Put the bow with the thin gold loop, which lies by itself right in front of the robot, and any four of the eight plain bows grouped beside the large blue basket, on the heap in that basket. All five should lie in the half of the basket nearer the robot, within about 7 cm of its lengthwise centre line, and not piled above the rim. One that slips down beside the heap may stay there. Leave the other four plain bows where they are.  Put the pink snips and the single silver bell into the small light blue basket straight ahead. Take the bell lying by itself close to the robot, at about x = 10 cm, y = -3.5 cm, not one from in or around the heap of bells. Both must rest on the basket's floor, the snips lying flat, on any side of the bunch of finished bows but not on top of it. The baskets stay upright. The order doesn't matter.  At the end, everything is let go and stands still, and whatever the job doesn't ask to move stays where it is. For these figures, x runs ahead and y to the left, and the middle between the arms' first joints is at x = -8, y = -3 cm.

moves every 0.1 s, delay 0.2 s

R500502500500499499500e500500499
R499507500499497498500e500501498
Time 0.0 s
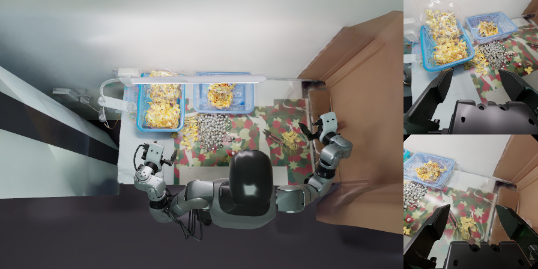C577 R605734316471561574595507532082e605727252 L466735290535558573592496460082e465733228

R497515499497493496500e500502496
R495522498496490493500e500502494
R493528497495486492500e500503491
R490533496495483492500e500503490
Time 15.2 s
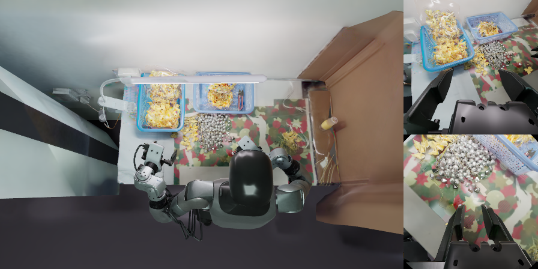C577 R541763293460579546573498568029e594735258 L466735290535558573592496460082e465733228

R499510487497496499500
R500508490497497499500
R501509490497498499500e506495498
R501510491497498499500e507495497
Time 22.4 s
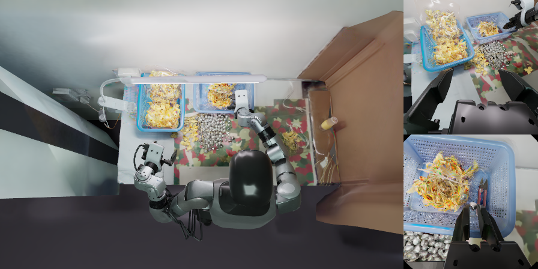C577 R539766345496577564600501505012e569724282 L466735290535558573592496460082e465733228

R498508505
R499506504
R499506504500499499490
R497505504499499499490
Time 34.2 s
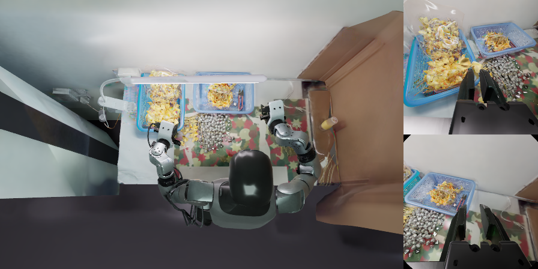C577 R563734332481551584598501522022e599725267 L472746319529553580595494470010e470742250

L489537534485485503500e510497535
L492534529485488506500e510495533
L493528523486490508500e509493528
L494522516488493508500e507494522
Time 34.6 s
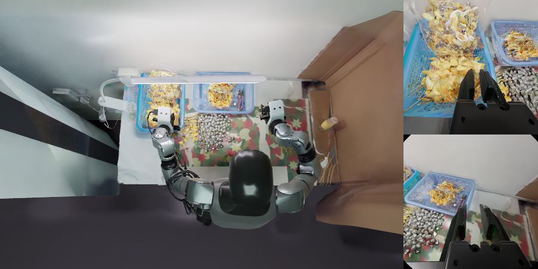C577 R563734332481551584598501522022e599725267 L467756332514564576599493488010e473741261

L497514509492496507500e505496514
L498507504496498504500e503498506
L500502502
hold
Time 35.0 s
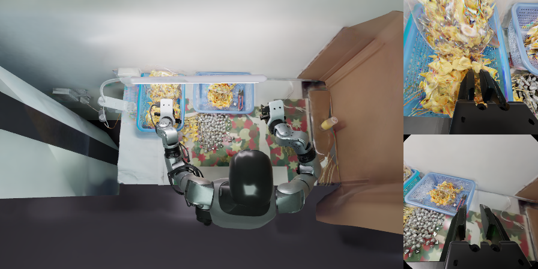C577 R563734332481551584598501522022e599725267 L466762336505572569600498495010e475739268

L502499502
L502498502
hold
hold
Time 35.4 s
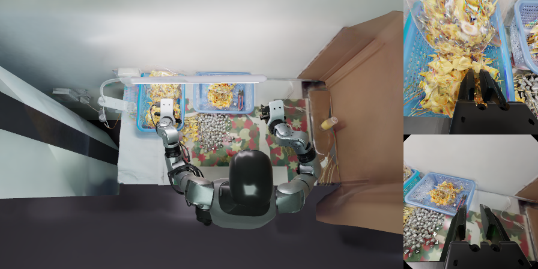C577 R563734332481551584598501522022e599725267 L466762336504572569600499495010e475739268

hold
hold
L500503500
L500506500
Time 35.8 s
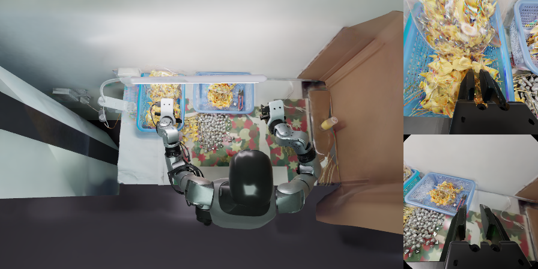C577 R563734332481551584598501522022e599725267 L466762336504572569600499495010e475739268

L500508500
L498510500
L498507500
L498504499
L498501499500499501514
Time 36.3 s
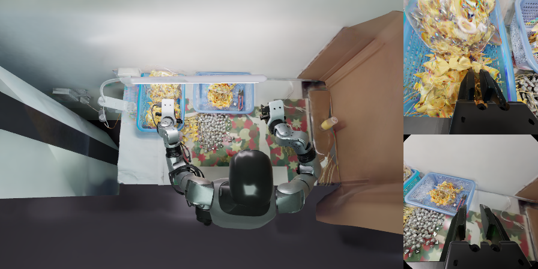C577 R563734332481551584598501522022e599725267 L466765337504572569600499495010e476740268

L498501499500499500512
L498501499500500500507
hold
hold
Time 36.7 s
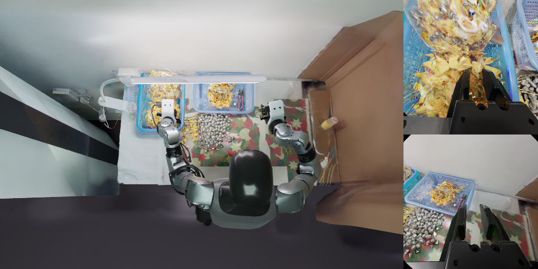C577 R563734332481551584598501522022e599725267 L466765337504572569600500495021e476740268

hold
L499493499502502500500
L500486498503505499500
L499476489507510498516
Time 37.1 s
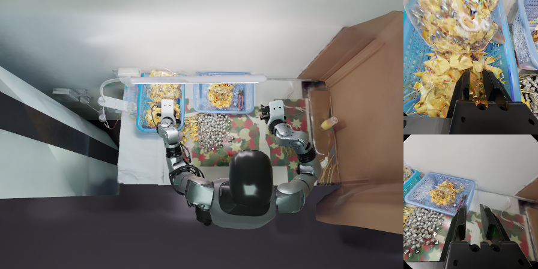C577 R563734332481551584598501522022e599725267 L465765336503572569600500495021e475740266

L498471481509514496516
L498467476512516496508
L498463477514517495500
L498463476514517495500
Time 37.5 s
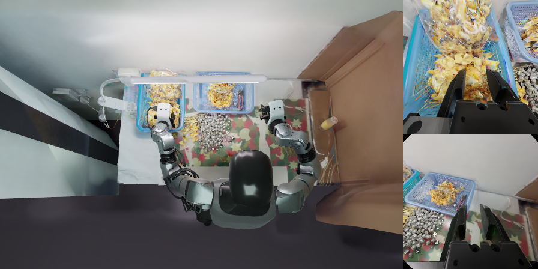C577 R563734332481551584598501522022e599725267 L463757330514566573598499482036e469739260

L496461475514516495500
L495462475514516496500
L494462474513516496500
L495469479511513497500
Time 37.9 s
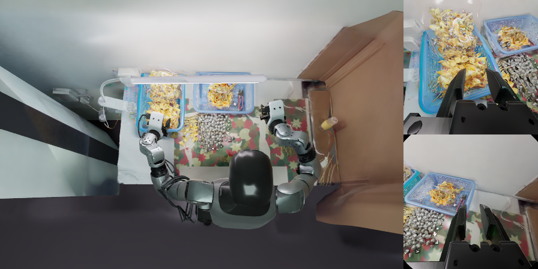C577 R563734332481551584598501522022e599725267 L462746321532554578593498463036e464737250

L495476483509510497500
L497486491505505498500
L498493495502502499500
L499498498
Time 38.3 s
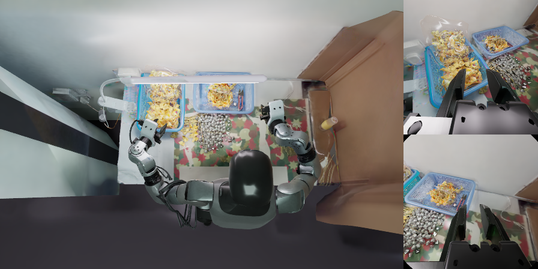C577 R563734332481551584598501522022e599725267 L460738315543545578587500452036e462735245

hold
hold
hold
hold
hold
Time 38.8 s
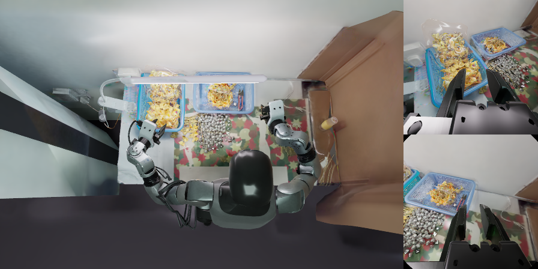C577 R563734332481551584598501522022e599725267 L460737315544544578587500451036e462734244

L502511496497501502500e502502495
L509539485491505508500e507506483
L520570468483510514500e513509469
L530583454480515517500e518509460
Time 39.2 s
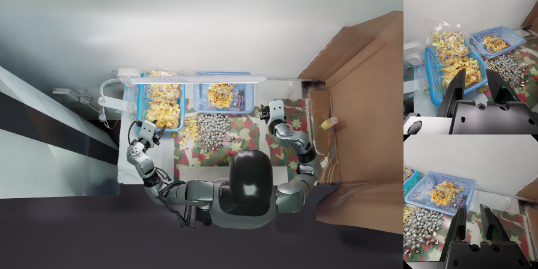C577 R563734332481551584598501522022e599725267 L461741313545548575586500449036e463735241

L535573449482518515500e519505461
L529548461489515510500e515502472
L517522481496509505500e508501487
L507507495499503503500
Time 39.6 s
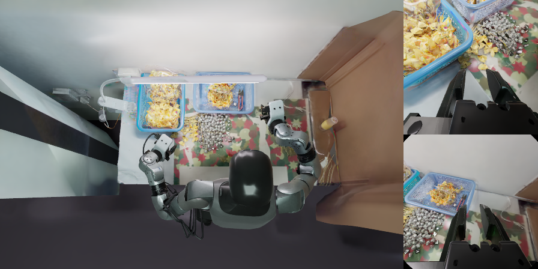C577 R563734332481551584598501522022e599725267 L472767296547570553576499435036e467737230

L502503499
L501503499
L500503498
L500502498
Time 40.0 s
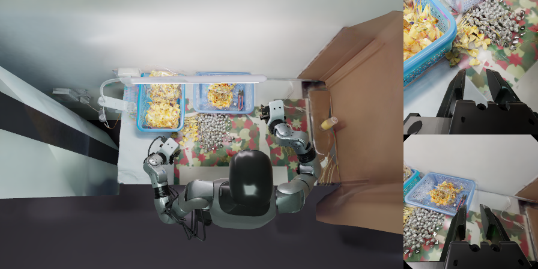C577 R563734332481551584598501522022e599725267 L473768295548571552573500432036e469737228

hold
hold
hold
L502503502500502499500
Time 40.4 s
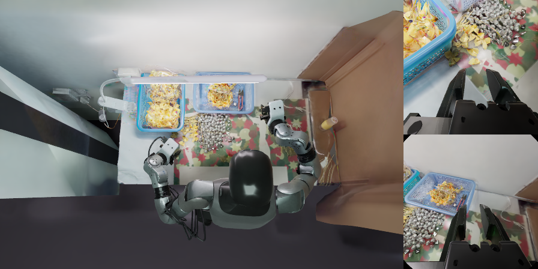C577 R563734332481551584598501522022e599725267 L473769295547572552574500432036e469737228

L504505504500504499500
L506507508500506500500
L507508510501507501500
L508510511500508501500
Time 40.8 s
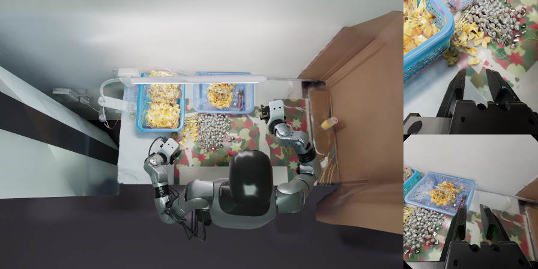C577 R563734332481551584598501522022e599725267 L474771295549572550572499430036e469738229

L507512509500507500500
L506513507500506500500
L506514506500505500500
L504513505500504500500
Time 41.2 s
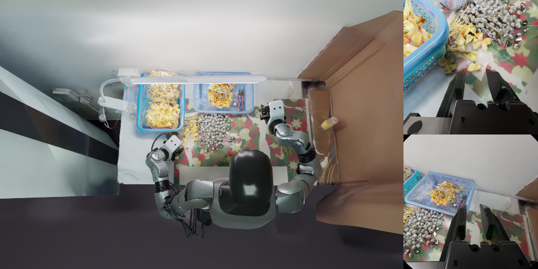C577 R563734332481551584598501522022e599725267 L477774298552572546567499425036e468738233

L502511503
L500506501
L501502501
L500502500500500500494
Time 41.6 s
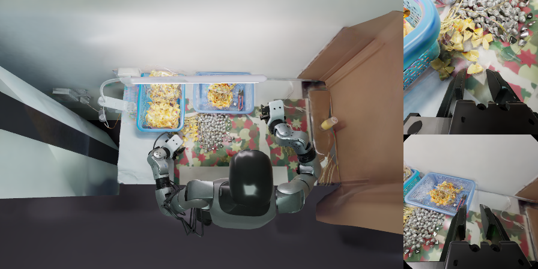C577 R563734332481551584598501522022e599725267 L478778300554572544563500422036e468739235

L500502500500499500494
L500502500500499500488
L500502501499499500488
L499501501499499500488
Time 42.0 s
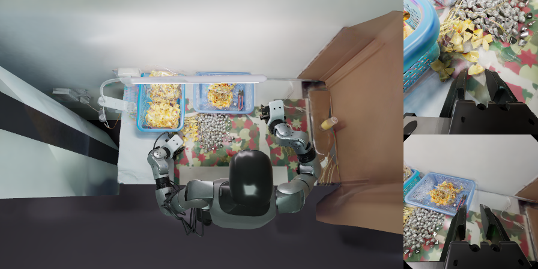C577 R563734332481551584598501522022e599725267 L478778300555571544563500422027e469740235

L499502500499499500488
L498502500499499501489
L498502500500499501494
L499502500500499501494
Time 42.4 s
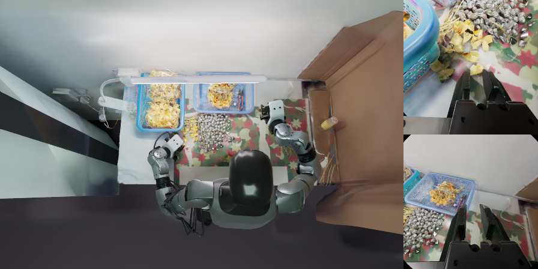C577 R563734332481551584598501522022e599725267 L479778300555571544563500422020e469740235

L497493499500499500494
L496484498500498499504
L489468492504492497500
L483456489508486494500
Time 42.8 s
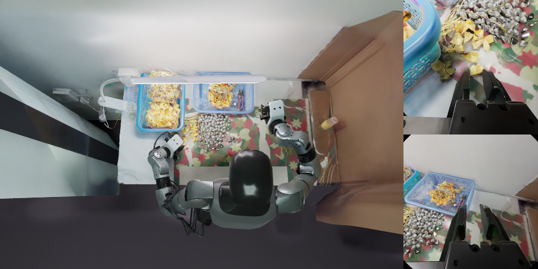C577 R563734332481551584598501522022e599725267 L477777299553572545565500424020e469739233

L483447498511482493500
L485443509512481492500
L482447519511481492500e494498506
L478452524510481492500e491498515
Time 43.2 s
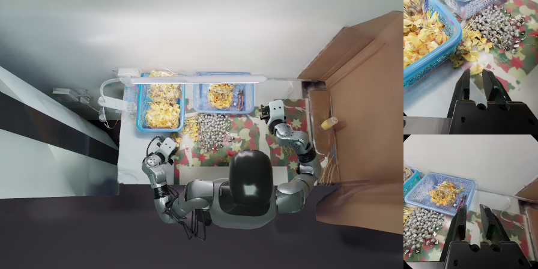C577 R563734332481551584598501522022e599725267 L471762298547564560578502438020e469737229

L479464521508484493500
L484472516506488494500
L491485508503494497500
L496492503502497499500
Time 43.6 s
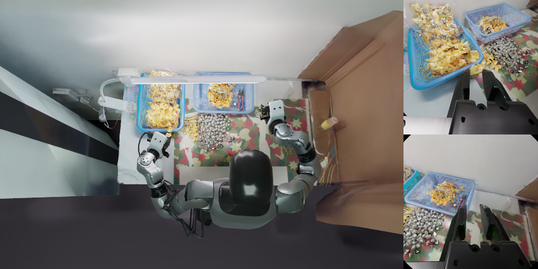C577 R563734332481551584598501522022e599725267 L464749304538555575589500455020e467737233

L500497501
L501496501
L501497501
L501497500
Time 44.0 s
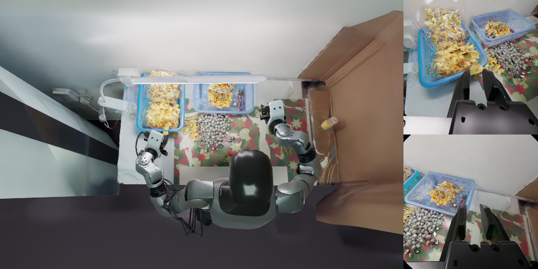C577 R563734332481551584598501522022e599725267 L463747305535554576591500458020e466737234

L501498500
hold
hold
hold
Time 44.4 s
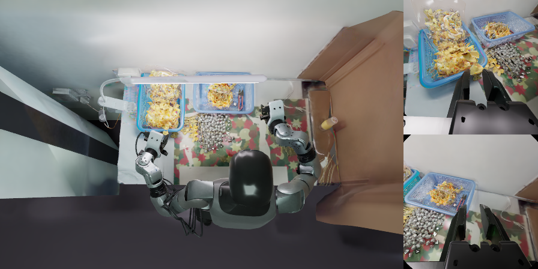C577 R563734332481551584598501522022e599725267 L463747305536553577591500458020e466737234

hold
L498501504500498499500e499501503
L490505513500493498500e500503511
L480512524499486496500e501506521
L471520533496479496500e503508531
L466528537492474496500e504507539
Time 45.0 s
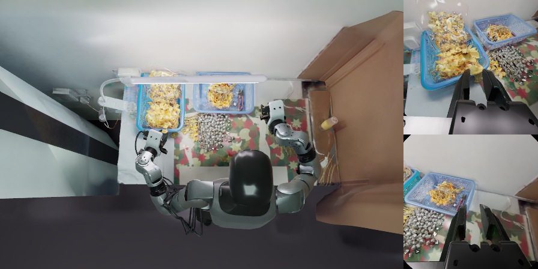C577 R563734332481551584598501522022e599725267 L462747308534551579592499462020e467738237

L466533539489472497500e506505544
L470537536486473499500e508501545
L475536532483476502500e509497545
L482532525482479504500e509493542
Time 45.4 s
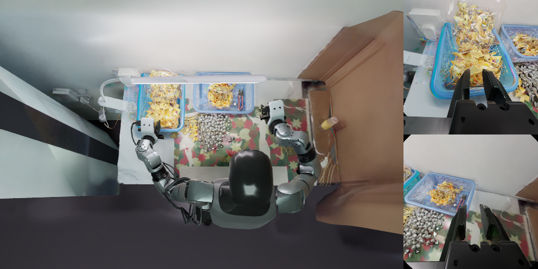C577 R563734332481551584598501522022e599725267 L450755325509555583599491495020e469740252

L486525518482483505500e508491536
L490517512485487506500e507491528
L494511506489492505500e505493518
L496505502494496504500e502496508
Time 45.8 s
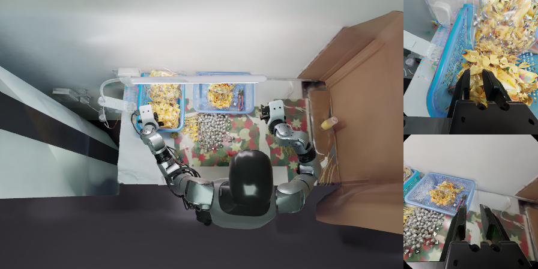C577 R563734332481551584598501522022e599725267 L445764333490569572598495518020e471739265

L498501500497499503500
L500498502
L501497503
L500496503
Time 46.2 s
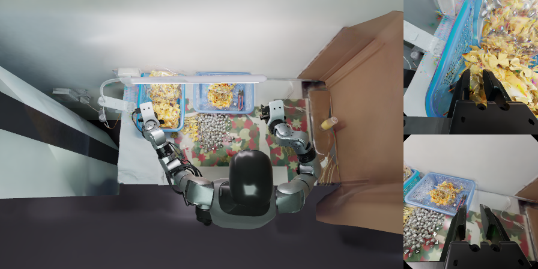C577 R563734332481551584598501522022e599725267 L444766333486573567598499522020e472737268

L500496502
L500498501
hold
L499498501
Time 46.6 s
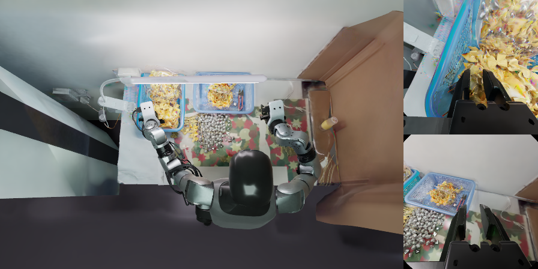C577 R563734332481551584598501522022e599725267 L444765333486573567598500521020e472737268

hold
hold
hold
hold
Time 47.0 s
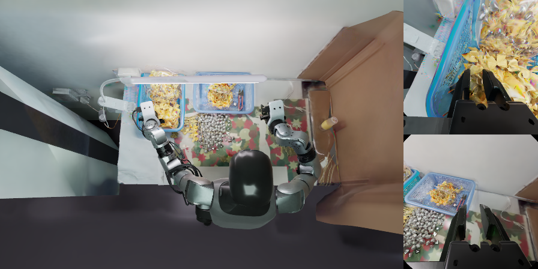C577 R563734332481551584598501522022e599725267 L444765334485573567598500521020e472737268

L500500500500500500514
L500500500500500500512
L500500500500500500507
hold
hold
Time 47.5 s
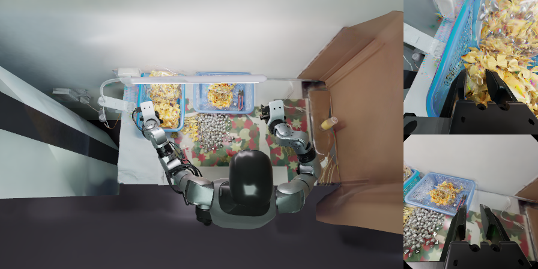C577 R563734332481551584598501522022e599725267 L444765334485573567598500521031e472737268

hold
L501493499503500500500
L502486499505500501500
L511476493510500502510
L520472488513500502510
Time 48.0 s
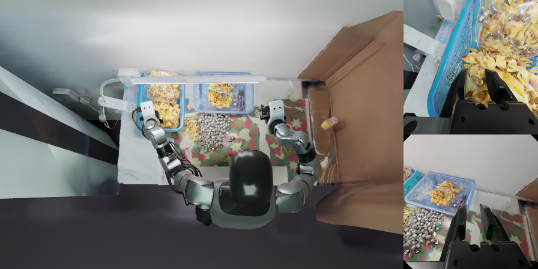C577 R563734332481551584598501522022e599725267 L444762334484570569598501521031e473738267

L520473488513500502506
L515477491511500501500
L508489494505500500500
L504497497
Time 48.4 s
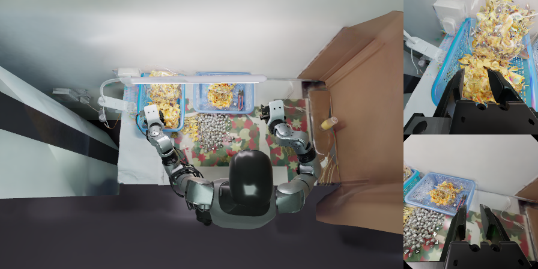C577 R563734332481551584598501522022e599725267 L450753331482559579598501521041e475742264

L502502498
L501503499
L501502499
L501503499
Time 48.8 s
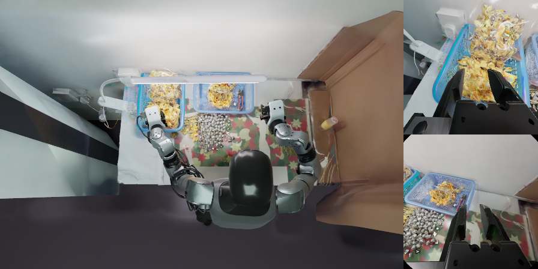C577 R563734332481551584598501522022e599725267 L451752330482558580598501521041e476743263

L501503499
L501502499
L501502499
hold
hold
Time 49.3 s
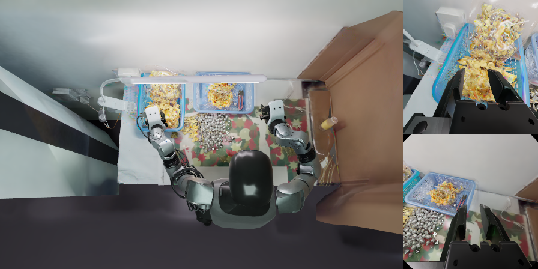C577 R563734332481551584598501522022e599725267 L451752330482558580598500521041e476743263

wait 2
L502500501500501501500e501501500
L508500503500504502500e501501499
L517500505499509505500e501501498
L528500506499515508500e500502496
L538502506498521511500e500502495
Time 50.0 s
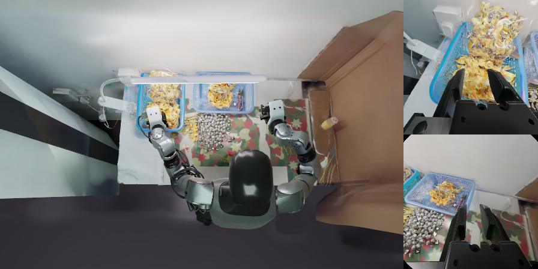C577 R563734332481551584598501522022e599725267 L453753330484558580598501519041e476743262

L549504505497526512500e501502494
L558507502496530512500e501502495
L566511495495534512500e501503493
L572515487494537512500e501503491
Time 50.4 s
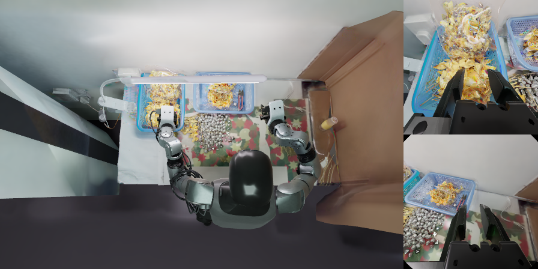C577 R563734332481551584598501522022e599725267 L470755332502561579598513487041e477744260

L576518477494539511500e501503490
L577520467493541509500e501503489
L576521456492542507500e501503489
L571519447492542506500e501502489
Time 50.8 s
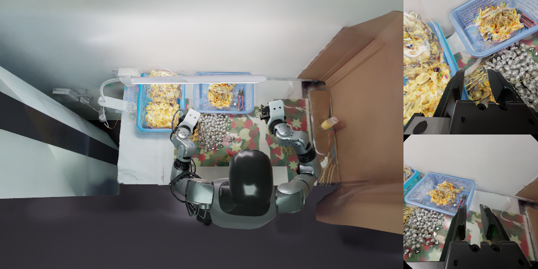C577 R563734332481551584598501522022e599725267 L497762324531569565580519443041e477745257

L565518439491541504500e500502489
L557515435491538503500e501502489
L548511434491536501500e501502490
L539507437492532500500e501502490
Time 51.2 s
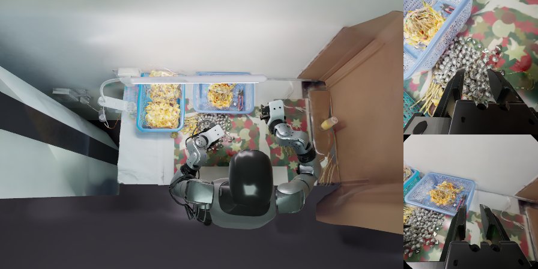C577 R563734332481551584598501522022e599725267 L520769303553577535542512410041e477746253

L530504442493528500500e501501491
L522502451494523500500e501501493
L515501462495518500500e500501494
L509500475497511499500e500500496
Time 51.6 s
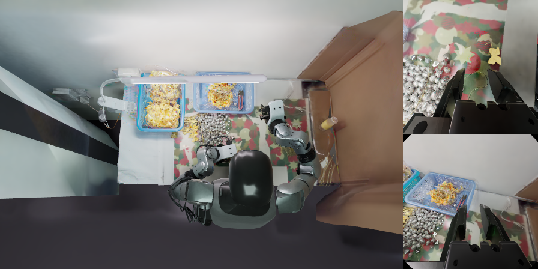C577 R563734332481551584598501522022e599725267 L532771283561579507508503400041e478746250

L504500488499505500500e500500497
L501500495
hold
hold
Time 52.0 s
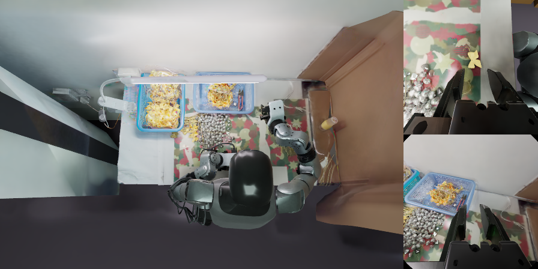C577 R563734332481551584598501522022e599725267 L534771277561579499498500400041e478746249

hold
L504503500
L507505500
L508511501
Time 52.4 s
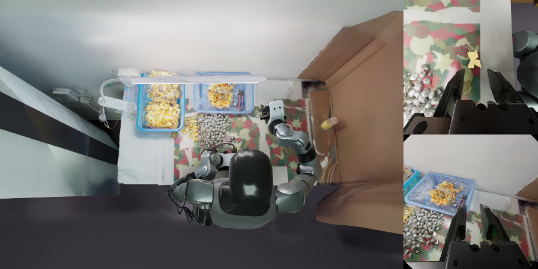C577 R563734332481551584598501522022e599725267 L534771277561579499498500400041e478747249

L508513502501499500500
L508515501
L506511500
L504510499
